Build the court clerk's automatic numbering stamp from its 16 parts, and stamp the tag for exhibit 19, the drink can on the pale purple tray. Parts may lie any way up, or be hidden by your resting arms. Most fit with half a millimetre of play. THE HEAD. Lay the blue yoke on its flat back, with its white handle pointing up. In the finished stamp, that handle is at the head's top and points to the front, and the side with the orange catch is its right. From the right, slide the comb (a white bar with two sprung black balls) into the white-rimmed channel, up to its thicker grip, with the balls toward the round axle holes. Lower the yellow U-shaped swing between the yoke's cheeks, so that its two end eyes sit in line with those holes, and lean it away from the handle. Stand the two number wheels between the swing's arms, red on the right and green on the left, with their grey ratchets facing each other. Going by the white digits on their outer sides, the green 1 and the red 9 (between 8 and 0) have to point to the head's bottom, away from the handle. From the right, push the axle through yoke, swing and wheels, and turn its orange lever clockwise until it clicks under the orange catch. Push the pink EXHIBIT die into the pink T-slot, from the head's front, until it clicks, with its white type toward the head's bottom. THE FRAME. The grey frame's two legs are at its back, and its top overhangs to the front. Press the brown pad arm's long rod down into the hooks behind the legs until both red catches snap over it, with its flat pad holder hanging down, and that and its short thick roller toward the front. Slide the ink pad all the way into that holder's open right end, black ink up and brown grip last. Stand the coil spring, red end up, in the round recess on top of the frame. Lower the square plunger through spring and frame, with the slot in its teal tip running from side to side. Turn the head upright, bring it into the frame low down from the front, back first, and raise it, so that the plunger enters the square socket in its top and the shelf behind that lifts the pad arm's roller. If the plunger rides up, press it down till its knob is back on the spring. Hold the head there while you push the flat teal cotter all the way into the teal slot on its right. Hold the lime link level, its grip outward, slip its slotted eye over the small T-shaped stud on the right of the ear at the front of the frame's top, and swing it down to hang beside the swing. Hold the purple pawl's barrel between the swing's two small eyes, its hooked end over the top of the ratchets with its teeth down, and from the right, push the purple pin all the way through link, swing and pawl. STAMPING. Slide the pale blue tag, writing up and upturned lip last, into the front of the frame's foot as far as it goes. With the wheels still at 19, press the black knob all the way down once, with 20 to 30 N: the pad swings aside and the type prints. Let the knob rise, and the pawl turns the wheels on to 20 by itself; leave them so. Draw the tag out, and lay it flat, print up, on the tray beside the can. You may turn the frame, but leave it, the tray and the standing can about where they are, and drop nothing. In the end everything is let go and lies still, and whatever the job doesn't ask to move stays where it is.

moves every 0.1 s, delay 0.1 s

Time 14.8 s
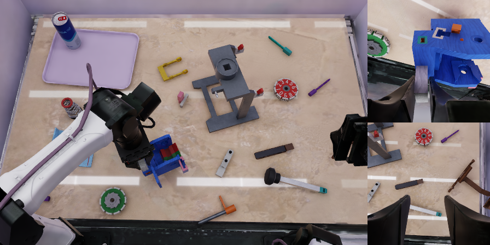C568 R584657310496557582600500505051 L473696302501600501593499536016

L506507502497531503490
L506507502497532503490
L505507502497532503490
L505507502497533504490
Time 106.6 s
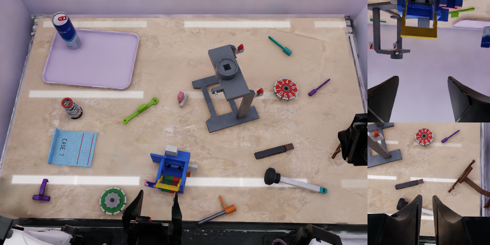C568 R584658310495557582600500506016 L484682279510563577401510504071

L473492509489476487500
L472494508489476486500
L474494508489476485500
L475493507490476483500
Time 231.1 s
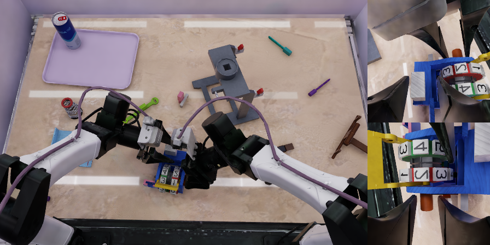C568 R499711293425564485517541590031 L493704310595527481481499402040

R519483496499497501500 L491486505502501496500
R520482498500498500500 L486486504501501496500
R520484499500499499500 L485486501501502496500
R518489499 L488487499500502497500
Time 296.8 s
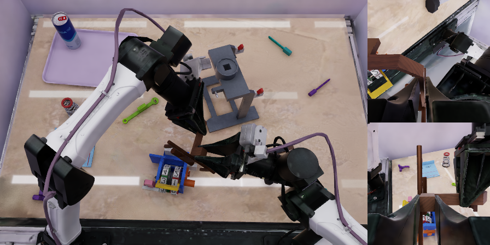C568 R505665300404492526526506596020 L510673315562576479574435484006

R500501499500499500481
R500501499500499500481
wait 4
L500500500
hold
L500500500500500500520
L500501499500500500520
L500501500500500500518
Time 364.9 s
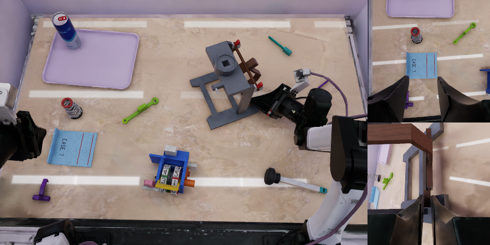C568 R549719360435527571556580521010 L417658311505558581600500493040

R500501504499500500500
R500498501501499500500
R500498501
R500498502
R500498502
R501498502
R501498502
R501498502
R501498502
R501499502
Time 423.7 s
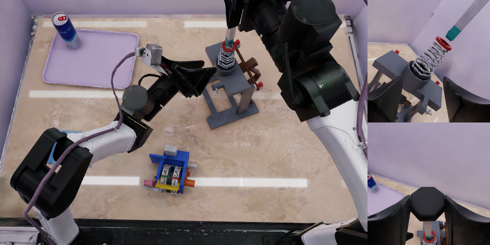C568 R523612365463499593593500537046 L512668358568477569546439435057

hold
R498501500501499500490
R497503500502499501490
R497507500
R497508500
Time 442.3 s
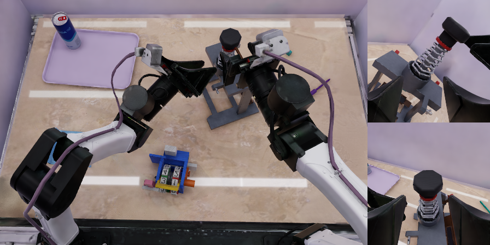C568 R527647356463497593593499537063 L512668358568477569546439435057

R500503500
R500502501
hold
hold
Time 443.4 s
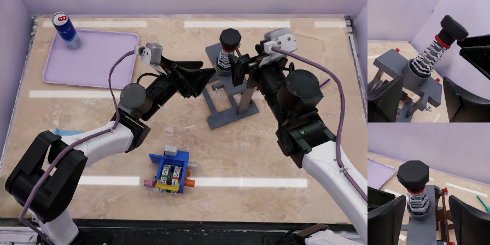C568 R535653358461505592592499539063 L511666356571481567548443433057

R528525507489484494495 L499509485502511519500
R528523510489483494495 L500508486502512519500
R527522511489483495495 L500509485501512519500
R526522510490483495500 L500508485501512519500
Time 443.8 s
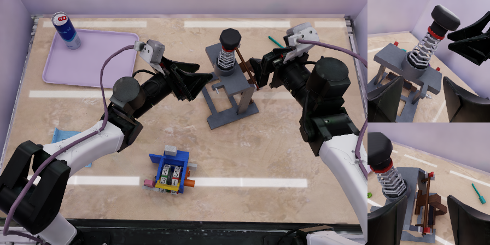C568 R548662362454518587588501547057 L510668352579492561550451428057

R527524507490483495500 L499506486502512518500
R518518504493485496500 L500503489502510514500
R519519505493486496500 L499503489502510514500
R520520507494486497500 L499504488502510515500
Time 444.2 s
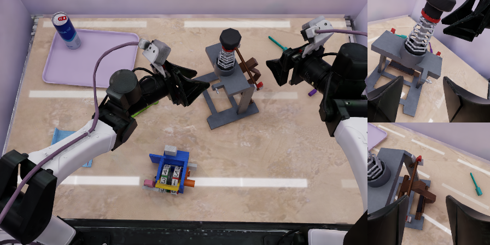C568 R557669364446529579583504555055 L509670349584503554550458424057

R527523511494487497500 L498503487502511516500
R524519509495490498500 L498500489503509513500
R521522510497490498495 L497500489503509513495
R518520513499489498495 L497503488502510514495
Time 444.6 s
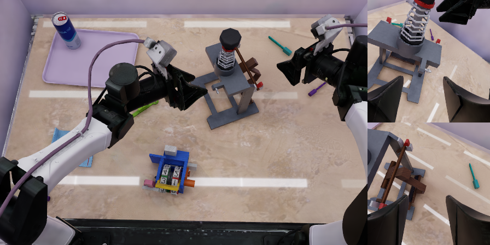C568 R565677367442536573580506560054 L508671346587514548550465421056

R523522520501490498495 L496504487502511516500
R521518517501492499500 L497501490502509512500
R519519518503493499495 L498502486502510513500
R517517522507493500500 L500503484501511514500
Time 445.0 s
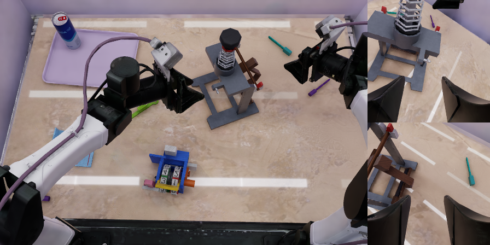C568 R572685372439538570577507563048 L506673343587524543549472417053

R520517530510494500500 L501503481501512516500
R518513526509495500500 L502500483502511512500
R518514526509496500500 L501504485501509511500
R517513527510496500500 L501506486500508510500
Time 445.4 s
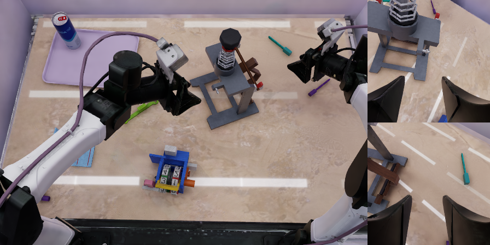C568 R576694378438537569576506565046 L505674341586535538547478415053

R520517531511496500500 L501505490500508510500
R518516525509496500500 L502501493501507507500
R519519524508496500495 L501504494501506508500
R519517525509496500495 L501508494500505509500
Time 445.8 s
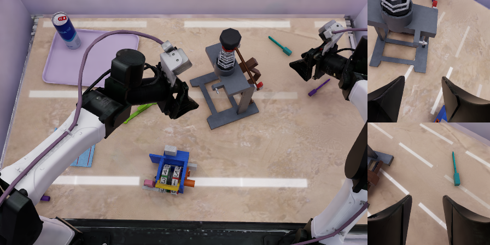C568 R581702384438535570576504565044 L504675339584542535545482413053

R521519530510496500495 L501510494500505510500
R518516523508496500500 L502508496500505508500
R517521521506497500500 L501509494500506511500
R517521521505497500500 L499511491499508513500
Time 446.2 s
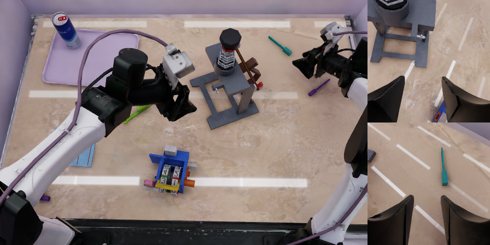C568 R585709391437532571575502566040 L503676338582546533544485412053

R519525526506498500500 L499512489499510516500
R517524520504498501500 L499515489498509514500
R504520518503499501500 L496520485497511519500
R491510519502498500500 L494523481497513523500
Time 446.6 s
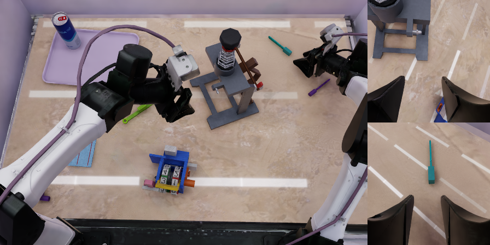C568 R589720397438532571576502565040 L502676335578556528539491409053

R489499518504498500500 L493522478497515526495
R492496515503499500500 L491523475497516528495
R495499508 L487525474496516529495
R500501506 L485525474496516530500
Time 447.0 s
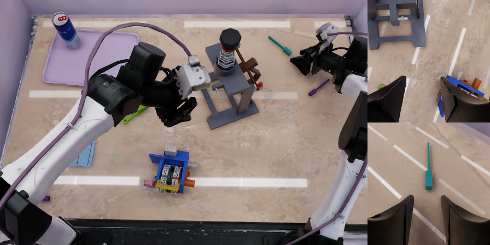C568 R587719400437531571575500566040 L501678330567571520529500404048

R502501505 L483525474496517531500
R502501505 L483524473496517531500
R501501504 L482522473496517531500
R501501502 L481522474496516531500
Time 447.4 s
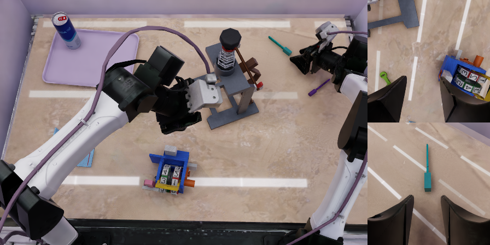C568 R587719401437530572575500566040 L498681324550586512514506401047

L481520475496516531500
L480519475496516531500
L480518475496515531500
L480517475496515531500
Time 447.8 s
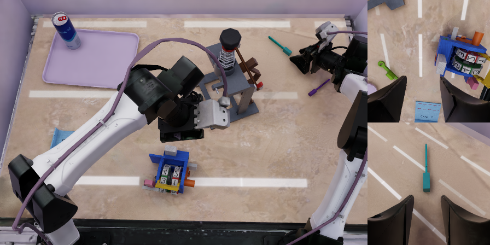C568 R587720401437530572575500566040 L495685318528596507498508400047

L483518476496514529495
L486519478495512527495
L488516483495509521500
L490516489495505515500
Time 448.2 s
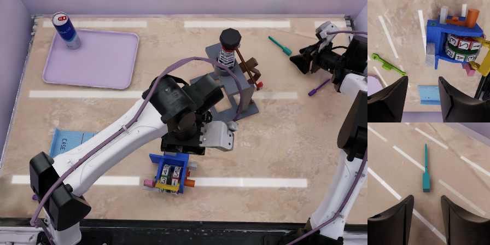C568 R587720401437530572575500566040 L493688313508600504486506401043

L491515494496503510500
L493515495496502507500
L494518495495502506500
L494521494495502506500
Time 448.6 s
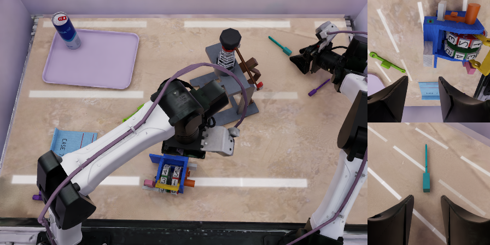C568 R587720401437530572575500566040 L493690313504600505485505401043

L495521494495501506500
L496521495495501505500
L496517495495501505500
L495515495495501505500
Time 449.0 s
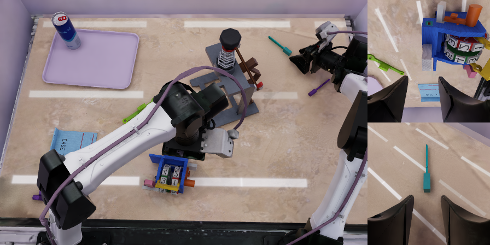C568 R587719401437530571575500566040 L493693313504600504485505401043

L495513494495501505500
L495513493495501505500
L494513493495501505500
L494512493495501505500
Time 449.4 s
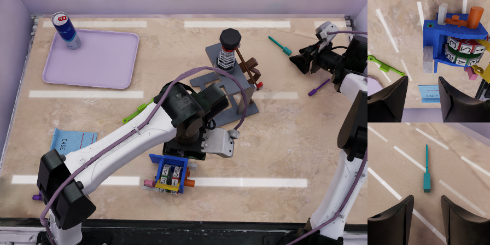C568 R587719401437530571575500566040 L493693313504600505485505401043

L494511494495501505500
L496508495496501504500
L497506496497501503500
L498502496497501502500
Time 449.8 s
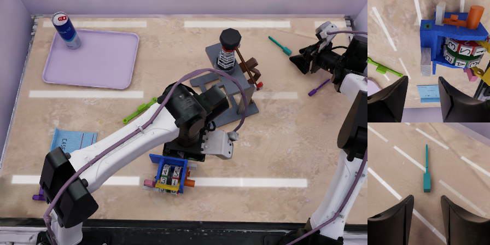C568 R587719401437530571575500566040 L492696312501600502484502401043

L498500497
L499499498
L501498499
L502498499
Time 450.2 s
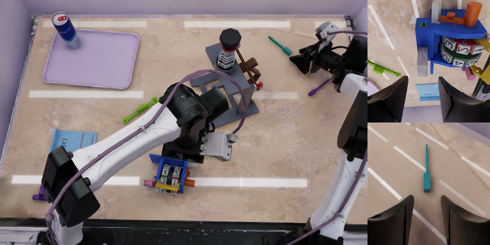C568 R587719401437530571575500566040 L491696311499600500484500401043

L502498500
L502498501
L502498502
L502498502
L502498502
L502498501
R498502504 L502498501
R495503508500501499500 L502499501
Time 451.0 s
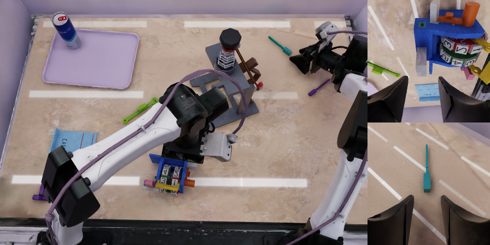C568 R587719401437530571575500566040 L491696311500600500484500401043

R493504510
R490508510
R491510508
R491510508
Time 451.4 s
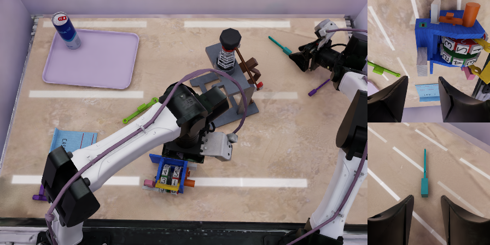C568 R586719404436529571574499567040 L492696311500600500484500401043

R493508508
R494507508
R493507508
R492508508499501500500
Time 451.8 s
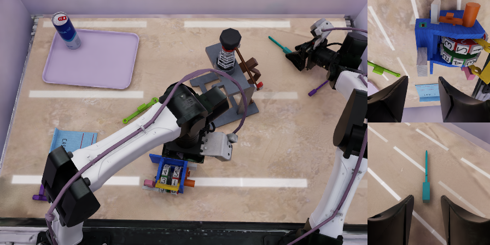C568 R584720405436530571574499567040 L492696311500600500484500401043

R492508508
R494507507
R496506504
R497504503
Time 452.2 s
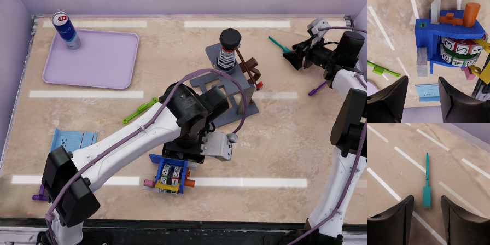C568 R583722406436530571574500567040 L492696311500600500484500401043

R498503503
R498503503
R498503503
R498503503
R499503502
R500502501
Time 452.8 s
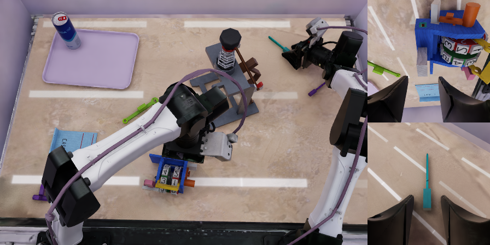C568 R582722407437530571575500567040 L492696311500600500484500401043

hold
hold
hold
R501500500501500500460
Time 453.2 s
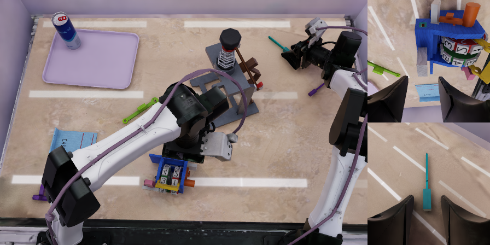C568 R582722407437530571575500566040 L492696311500600500484500401043

R501500500501500500460
R501500500500500500475
R500501499500500500490
R500501499500500500490
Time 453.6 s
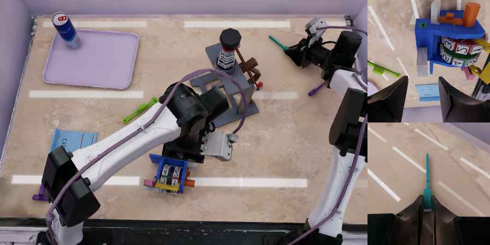C568 R582722407437530572575499566011 L492696311500600500484500401043

R500501499500500500490
R500498498
R500496497499500500490
R499493496497500500490
R499491495496500501490
R499484495497500501490
R499476495
R500469497499500500490
R500462499501500500490
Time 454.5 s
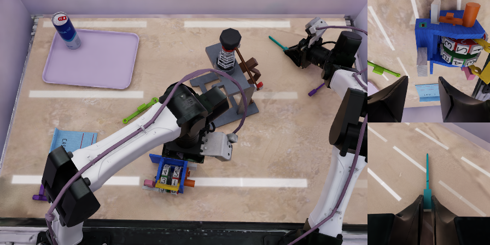C568 R582722407437531571575501566011 L492696311500600500484500401043

R501463500
R501463502503500499490
R501464502504500499490
R501465502504500499490
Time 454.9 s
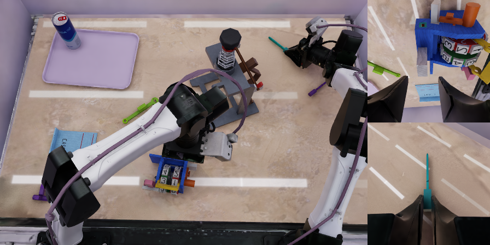C568 R582721406437532570575503566011 L492696311500600500484500401043

R501466502504500499490
R501467502504500499490
R501469503505500499490
R501476503504500499490
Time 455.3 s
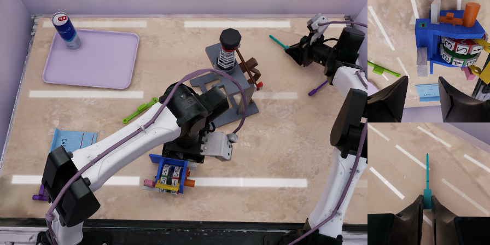C568 R582716407437531571575501566011 L492696311500600500484500401043

R501489502
hold
R500510498
R500510498
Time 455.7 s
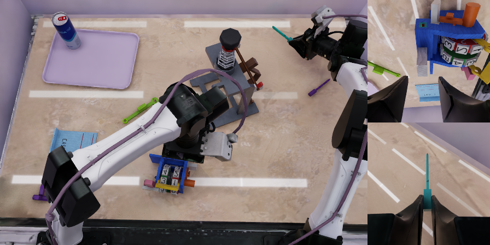C568 R582710408437529572575499566011 L492696311500600500484500401043

R500510498
R500509499
R500509499
R500509499
R500508499
R500508499
R500508499
R500508499 L501502502502500498500
R500508499 L503504503503500497500
R500507499 L503508503503500497500
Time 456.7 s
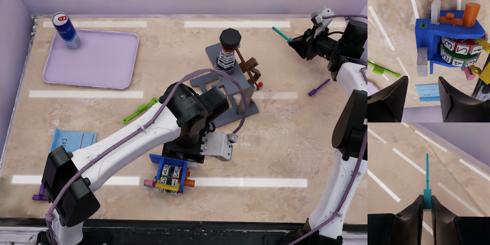C568 R582711407437530572575499566011 L492696312501600501484501401043

R500505499 L500512500
R500502499 L498513499
L497511499
L498506499
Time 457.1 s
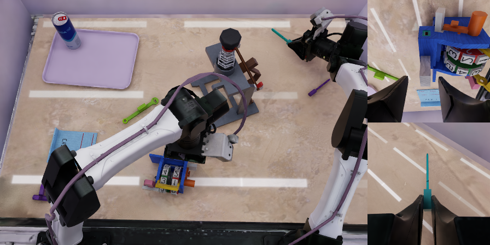C568 R582712407437530572575500566011 L493701312502600501484501401043

L497505499501500500500
L496505497
L493507496499500502500
L492508495
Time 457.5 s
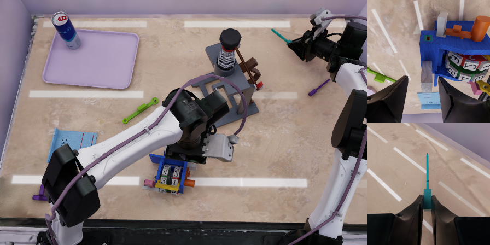C568 R582713407437530571575500566011 L493703312502600501484502401043

L493507496
L493506495
R500498501 L494504496
L495502497
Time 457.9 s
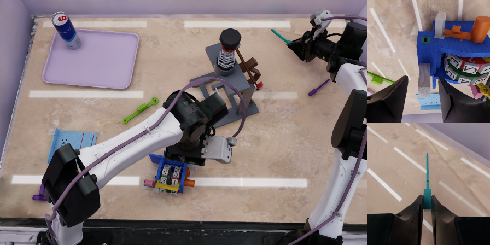C568 R582713407437530571575500566011 L493705312501600501484501401043

L495501497
L495501497
L494501496
L495500497
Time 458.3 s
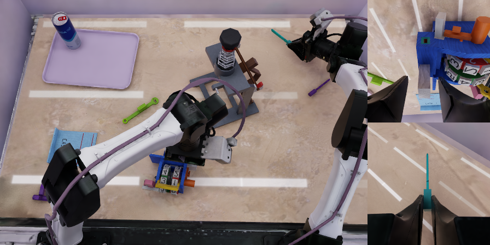C568 R582713407437530571575500566011 L492705312501600500484501401043

L497498498
L499495500
L499495500
L499495501
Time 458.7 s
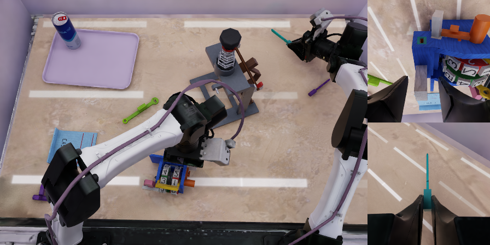C568 R582713407437531571575500566011 L492706311500600500484500401043

L499496501
L500499501
hold
hold
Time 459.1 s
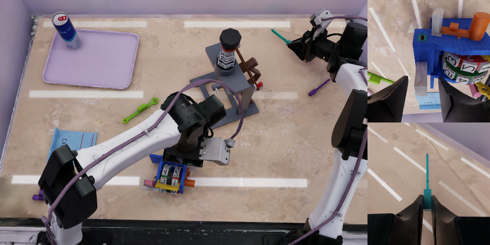C568 R582713407437531571575500566011 L491705311501600501484501401043

L500501500499500501460
L500501500499500501460
L501501500499500501471
L501501500499500500485
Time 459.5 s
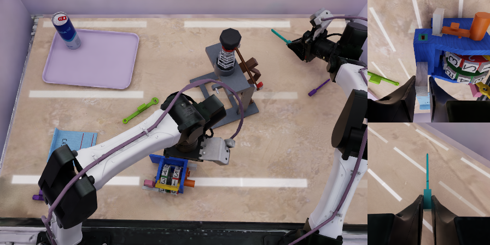C568 R582713407437531571575500566011 L491705311501600501483501401016

L501501500499500500485
L501501501499500500485
L501497502
L500493503500499500490
L497489502499499501490
L494485501
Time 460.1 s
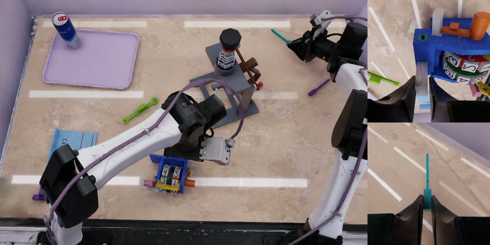C568 R582713407437530571575500566011 L492704312501600501483501401016

L493480500499498502490
L492478498498499503490
L496475497499500502490
L499475496499501501490
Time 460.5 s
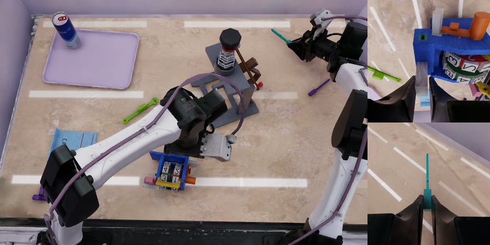C568 R582713407437530572575500566011 L492699313501600502484502401016

L498482495
L496488495
L495494494
L495496494
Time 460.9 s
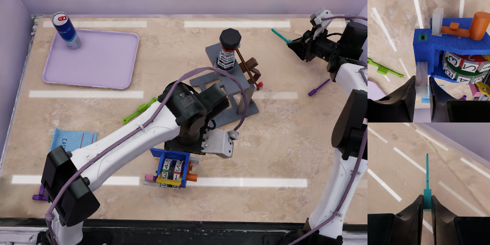C568 R582713407437530572575500566011 L492696313501600502484502401016

L496496495
L497495496
L498496496
L499496497
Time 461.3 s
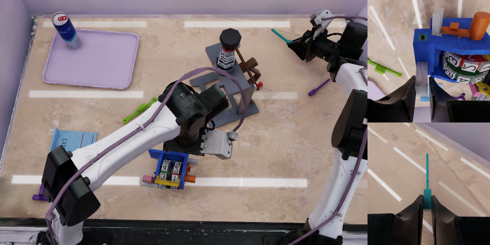C568 R582713407437530572575500566011 L492695312500600501484501401016

L500498498
hold
hold
hold
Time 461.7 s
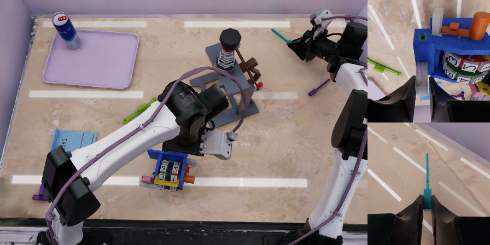C568 R582713407437530572575500566011 L491695312500600500484500401016

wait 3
R500494493496500503490 L502497504502500497490
R500488487492500505490 L503494507504500496490
R500483481488500508490 L504490512506504495490
R500476476485500510490 L504485516509507495490
R500461470483501513490 L504481520511510494490
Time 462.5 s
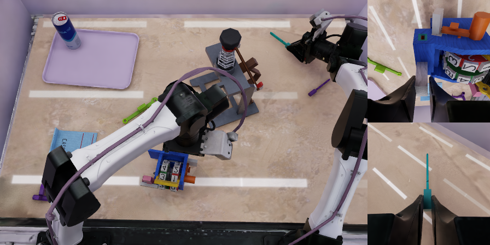C568 R581715404435534568575510566011 L492695313500600501482501402016

R499447466482502514490 L503477523512511494490
R497449471486502512490 L502478520511509494490
R494457469488501512490 L499477518513511495490
R492470467488501512490 L495477517514514496490
